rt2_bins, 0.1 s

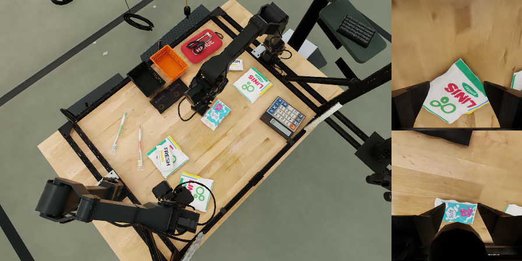R 13 -74 69, 0 -2 -100, 20 -98 2, 64. L -207 309 61, -1 -13 -99, 99 -12 1, 77. Camera -198 199 888, 18 -17 -97, -67 -74 0

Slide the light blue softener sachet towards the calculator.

0 130 129 126 128 128 126 51 128 128 128 128 128 128 6
